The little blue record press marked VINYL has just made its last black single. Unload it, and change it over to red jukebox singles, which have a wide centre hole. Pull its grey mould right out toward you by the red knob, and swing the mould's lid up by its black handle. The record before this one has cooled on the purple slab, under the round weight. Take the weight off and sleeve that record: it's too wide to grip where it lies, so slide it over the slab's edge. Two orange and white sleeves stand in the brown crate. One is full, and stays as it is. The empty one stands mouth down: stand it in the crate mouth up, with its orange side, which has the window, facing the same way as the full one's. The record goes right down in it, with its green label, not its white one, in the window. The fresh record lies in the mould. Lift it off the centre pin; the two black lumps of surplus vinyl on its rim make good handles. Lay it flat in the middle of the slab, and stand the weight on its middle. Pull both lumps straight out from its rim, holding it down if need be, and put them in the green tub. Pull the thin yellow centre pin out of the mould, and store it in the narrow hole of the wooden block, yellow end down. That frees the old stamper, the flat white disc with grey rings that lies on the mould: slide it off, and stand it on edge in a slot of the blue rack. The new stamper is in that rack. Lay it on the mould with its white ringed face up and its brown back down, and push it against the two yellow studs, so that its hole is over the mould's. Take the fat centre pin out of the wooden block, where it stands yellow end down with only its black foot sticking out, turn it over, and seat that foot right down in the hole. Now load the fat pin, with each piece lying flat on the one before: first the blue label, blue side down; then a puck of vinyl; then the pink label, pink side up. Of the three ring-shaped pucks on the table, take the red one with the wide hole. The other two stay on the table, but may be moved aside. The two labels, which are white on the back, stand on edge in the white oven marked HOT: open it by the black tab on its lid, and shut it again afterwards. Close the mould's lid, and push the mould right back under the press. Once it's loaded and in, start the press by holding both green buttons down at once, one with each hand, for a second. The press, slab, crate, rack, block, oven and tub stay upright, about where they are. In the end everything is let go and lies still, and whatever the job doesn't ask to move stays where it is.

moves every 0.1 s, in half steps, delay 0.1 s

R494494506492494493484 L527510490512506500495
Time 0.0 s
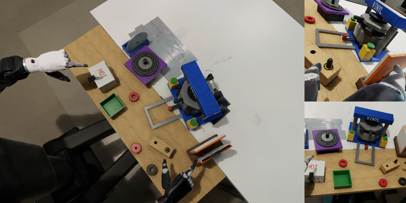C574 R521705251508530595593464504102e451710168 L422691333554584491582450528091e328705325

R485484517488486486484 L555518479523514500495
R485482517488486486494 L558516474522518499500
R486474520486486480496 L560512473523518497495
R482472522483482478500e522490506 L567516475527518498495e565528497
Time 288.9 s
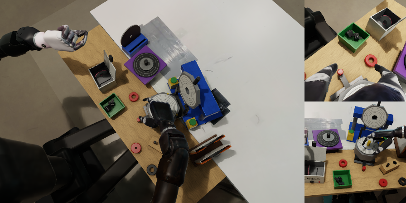C574 R486698299433570524517483597058e495654209 L440659357581500558556474421000e332683349

R474534540494482464500e488508551
R468538542493484468500
R466544541491484464500
R467542543492486463500
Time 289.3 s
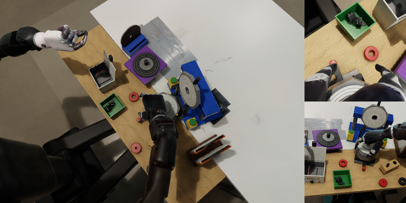C574 R483706305452587513503487599059e493654219 L440659357581500558556474421000e332683349

R465540547494488464500
R462542547492488463500
R470526531494490478500
R471522529497492482500
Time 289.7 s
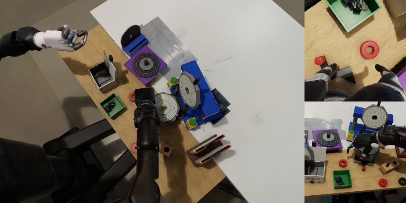C574 R478714313472596506494492600059e490653228 L440659357581500558556474421000e332683349

R482526526496496476500
R480530525496498476500
R476518521498496485500
R481516516497496489500
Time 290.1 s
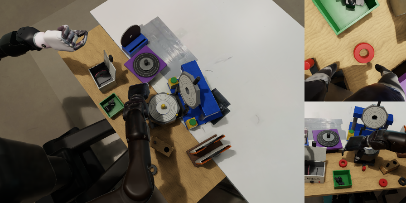C574 R476719317486599504493495600059e486654235 L440659357581500558556474421000e332683349

R489516514497498489500
R490514513497498489500
R491512511497498489500
R493512512497498489500
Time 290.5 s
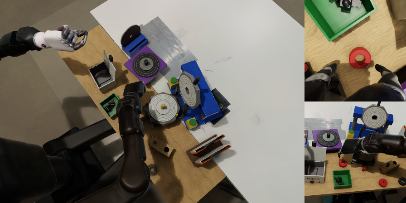C574 R475721319493600502491498600059e484654239 L440659357581500558556474421000e332683349

R493512512497500489500
R493512512499500490500e486516515
R493508508499498495500e490516508
R493508503
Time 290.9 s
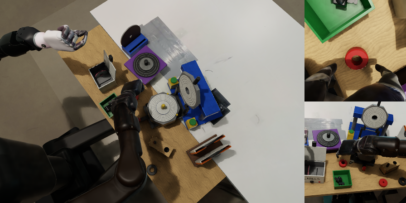C574 R474723321500600501491499600059e482655241 L440659357581500558556474421000e332683349

R498506499
hold
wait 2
R500514500
R500526500
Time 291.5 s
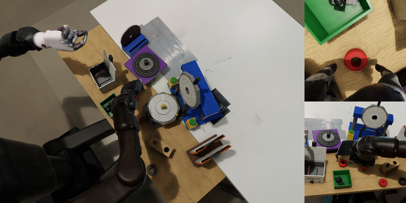C574 R474724320500600500491500600059e481657241 L440659357581500558556474421000e332683349

R498536499
R496538500
R496530500
R496520500
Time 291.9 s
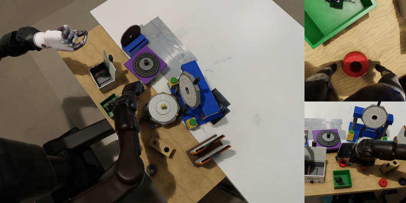C574 R474729321500600500491500600059e480660242 L440659357581500558556474421000e332683349

R498510499
R500504500
R500502500501500498460
R502502501501500498460
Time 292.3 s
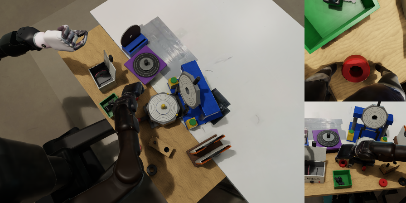C574 R474730321500600500491500600044e480661242 L440659357581500558556474421000e332683349

R500502500501500498460
R500502500500500500463
R500502500500500500463
R500500500500500500463
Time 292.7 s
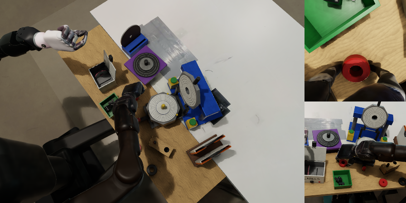C574 R474730321500600500491500600043e480661242 L440659357581500558556474421000e332683349

R498480499
R498460499
R502444501e512478491
R511436504e513476489
R510458503
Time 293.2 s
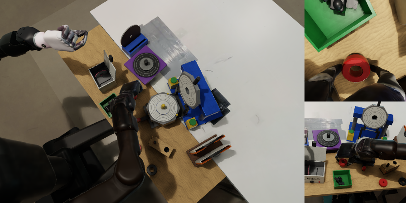C574 R473723321500600500491500600043e481659241 L440659357581500558556474421000e332683349

R509480501
R507492500
R505494499
R504494500
R504494500
R504496500
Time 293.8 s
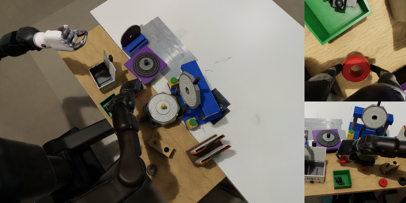C574 R474721321500600500491500600043e482657241 L440659357581500558556474421000e332683349

hold
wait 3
R517460491500508500490
R534422483500516500490
R553396481504522498490
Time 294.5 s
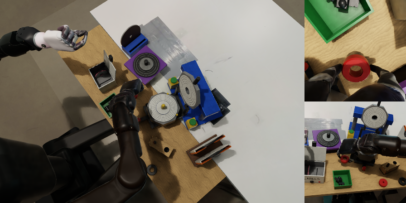C574 R475715319499600499495501600043e483653239 L440659357581500558556474421000e332683349

R563392477504522498490
R572408469502528497490
R585420463502534497490e525468459
R582444460501534498490e521488461
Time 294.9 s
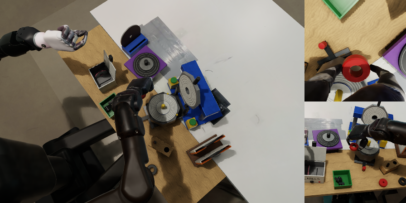C574 R488698313500600499514501599043e488644233 L440659357581500558556474421000e332683349

R573466464503530499490
R560484466500526500490
R537492478500516500490
R527508486500512500490
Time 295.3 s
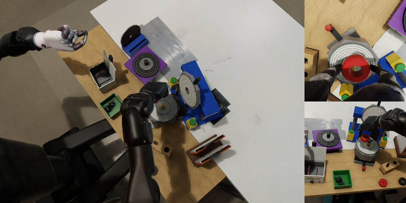C574 R499693307501600500529500596043e491643229 L440659357581500558556474421000e332683349

R526520488500510500490e503532490
R525524485500512500490e502538489
R516528484500510504490
R513526487498508503490
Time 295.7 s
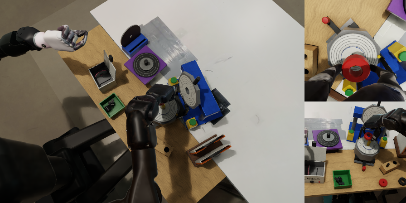C574 R503695305501600500535500594043e491646227 L440659357581500558556474421000e332683349

R514518492500506500490
R513514494500506500490
R513514494500506500490e498528496
R514514492500506500490e498530496
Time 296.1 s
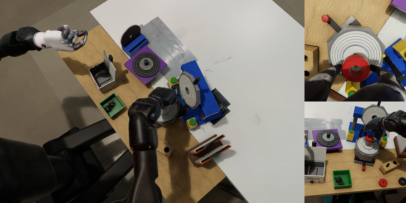C574 R506697304502600500539499592043e491648226 L440659357581500558556474421000e332683349

R507520492501506503490
R499518495
R498510499
R499504502
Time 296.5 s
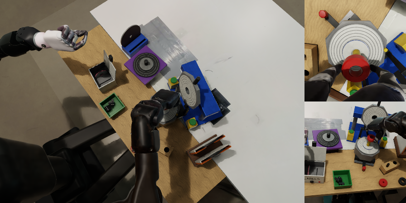C574 R507699303501600500542500591043e491651225 L440659357581500558556474421000e332683349

hold
R496502502
R496502502
R499502502
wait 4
R499508502
R497514501
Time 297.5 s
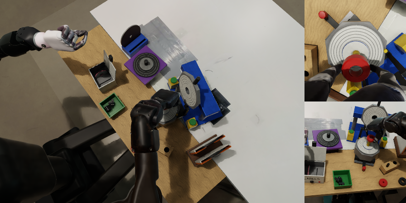C574 R507699303501600500541500591043e491652225 L440659357581500558556474421000e332683349

R497518501
R500516500
R500516500e495526501 L498524496492498514514
R500516500e495530501 L496548491485498526507
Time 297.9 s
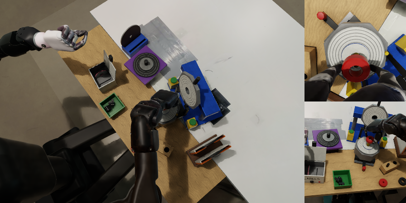C574 R508701303502600501542499591043e491654226 L441660358581503559558474423001e331682349

R494528499 L495562485482498534500
R494534499 L495564485481498535500e483450518
R497534498 L493562484482498534506e487442522
R498534499 L494560487482496534506
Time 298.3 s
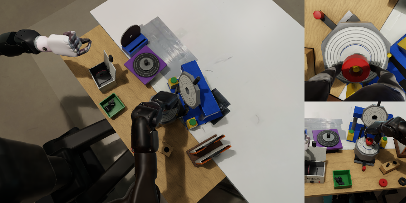C574 R507706303501600501542499591043e490659226 L439673355576530558565477427005e329676351

R498528499e490536501 L495556485482496534506
R498520499e490534501 L496558484482498534506e510456522
R494516499 L498556485483500532508e513452524
R495510497 L496554491483498532507
